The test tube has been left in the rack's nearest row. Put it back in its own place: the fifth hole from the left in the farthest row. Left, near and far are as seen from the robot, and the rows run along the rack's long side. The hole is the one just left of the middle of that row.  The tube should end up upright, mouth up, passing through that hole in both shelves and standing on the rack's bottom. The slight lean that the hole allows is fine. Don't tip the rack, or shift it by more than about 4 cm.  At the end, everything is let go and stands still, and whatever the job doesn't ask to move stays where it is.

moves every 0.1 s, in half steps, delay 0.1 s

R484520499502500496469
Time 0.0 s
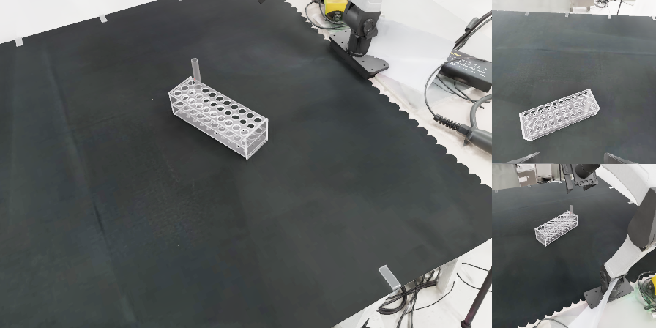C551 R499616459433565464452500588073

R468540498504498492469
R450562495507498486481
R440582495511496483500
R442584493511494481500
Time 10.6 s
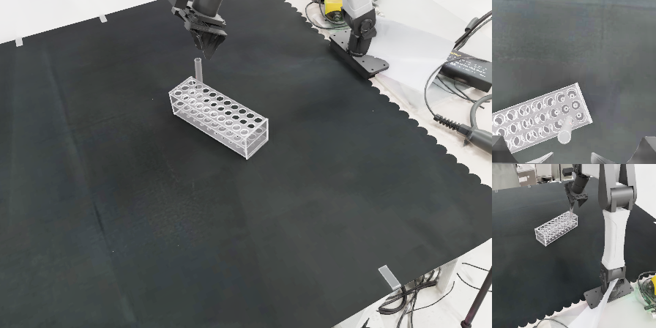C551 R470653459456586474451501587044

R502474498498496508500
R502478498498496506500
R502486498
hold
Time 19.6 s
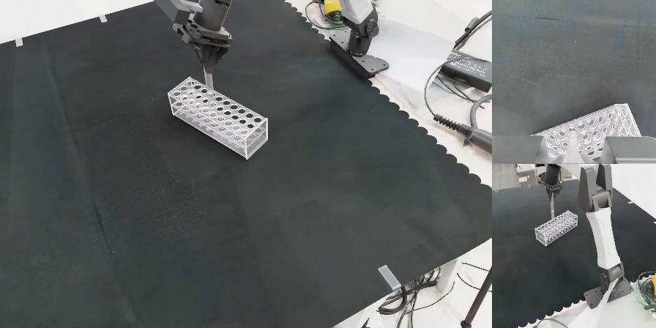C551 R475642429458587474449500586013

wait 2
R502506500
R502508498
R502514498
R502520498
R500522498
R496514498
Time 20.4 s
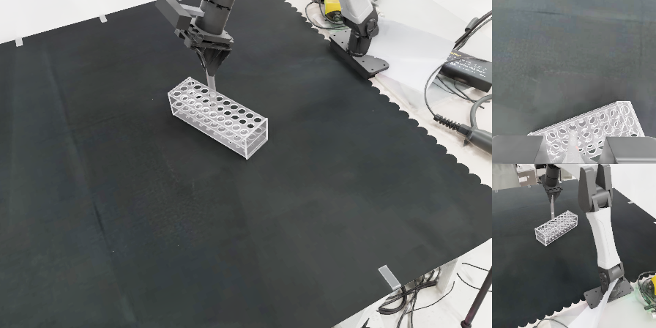C551 R476646429460589476448500586013

R492508496498502504490
R494512498
R498512500
R496518500500500500490
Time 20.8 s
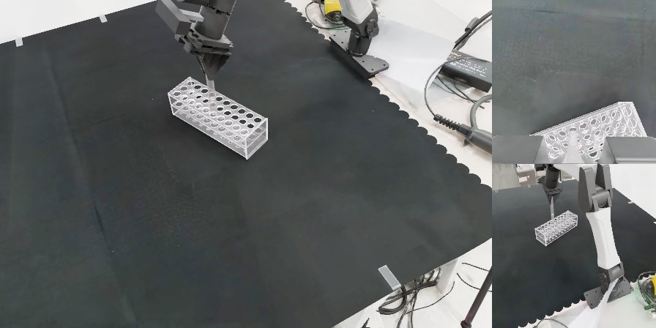C551 R476647428459588476449500586013

R496520500
R496518498500500498490
R496522498
R496522498502500496490
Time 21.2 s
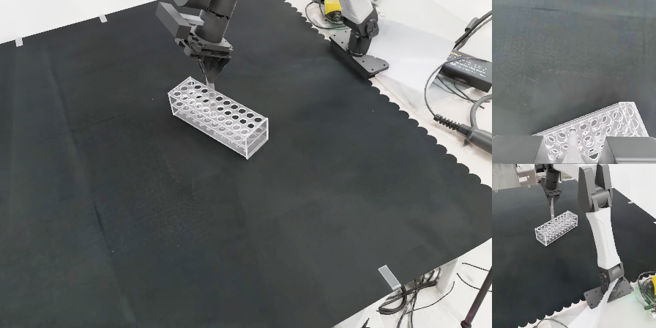C551 R475649428459588476449500586013

R494528498
R494530498
R494524498
R496524498
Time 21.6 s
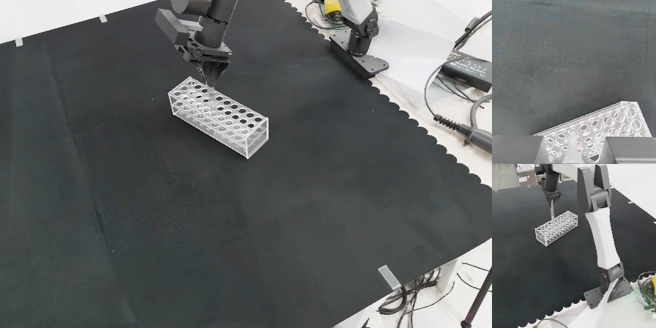C551 R475651428461589477449500586013

R496526498
R496526498
R494522498
R494520498
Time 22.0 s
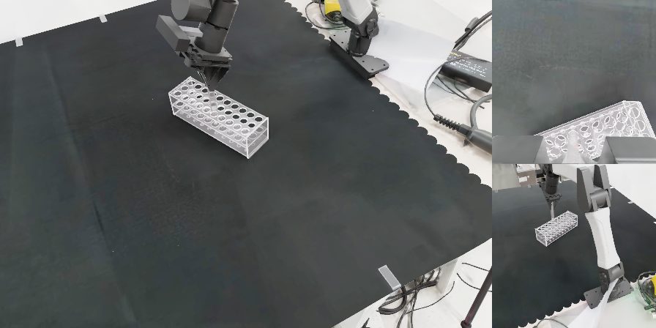C551 R475655428462590478449500586013

R494518498
R494518498
R496518498
R496516498
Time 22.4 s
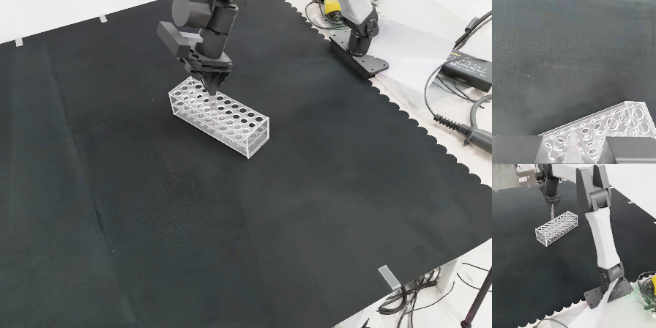C551 R475658428462590478449500586013

R496514498
R496512498
R494510498496500506490
R494510498496500506490
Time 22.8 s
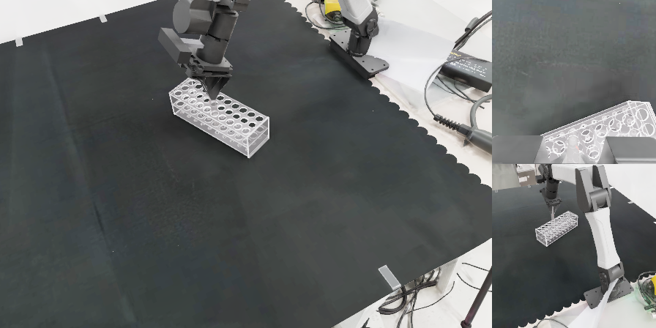C551 R476661428462590478449500586013

R494508498494500508490
R494500498494500508490
R500500500500500500490
hold
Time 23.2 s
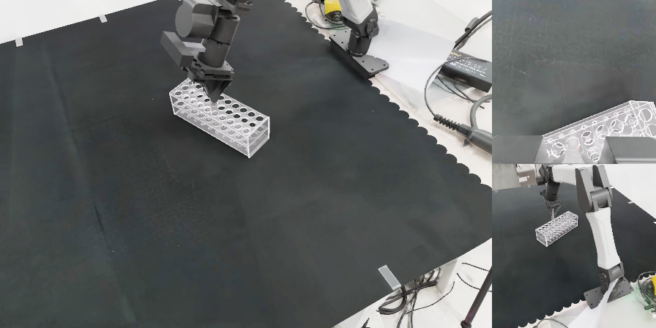C551 R476663429462590478449500586013

hold
hold
hold
hold
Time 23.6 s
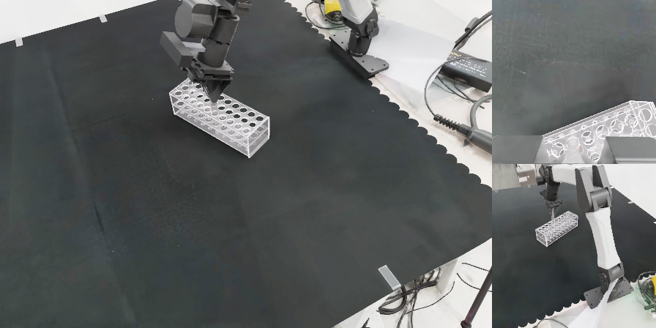C551 R476663429462590478449500586013

hold
hold
hold
R500500500498500502540
R500500502498500502540
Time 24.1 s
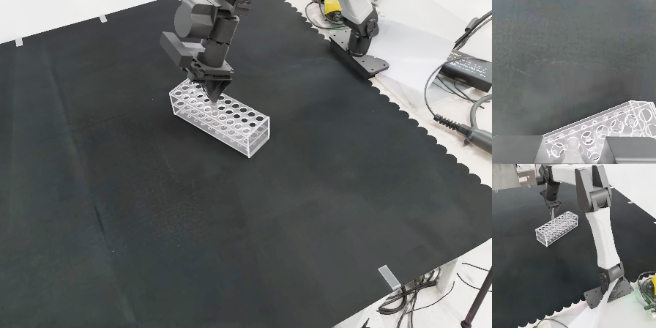C551 R476663429462590478449500586015

R502500502498500502540
R502500502498500502536
R510486507498500502517
R514470509498500502510
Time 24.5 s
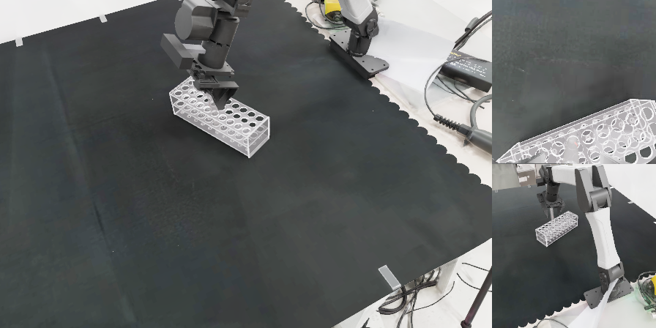C551 R477664429463591479449499586070

R525436515
R539408522496500506500
R549392529
R551392529
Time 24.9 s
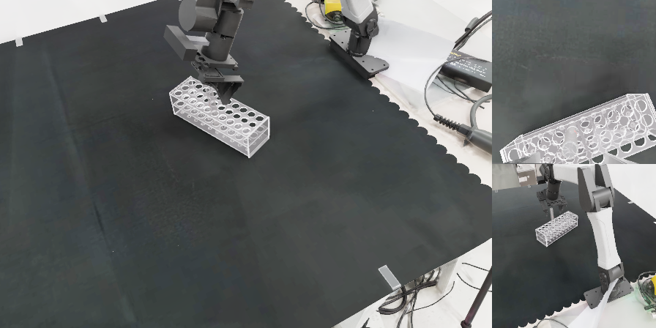C551 R479658431462590478449500586074

R543418526
R533442522
R521464515
R517476511
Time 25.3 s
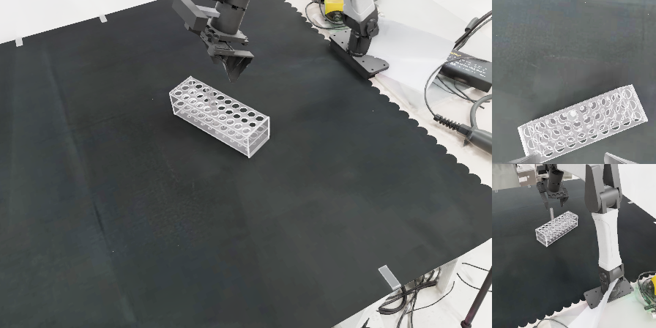C551 R484647433461589477449500586074

R512476507
R506476504
R504474502
R504474502
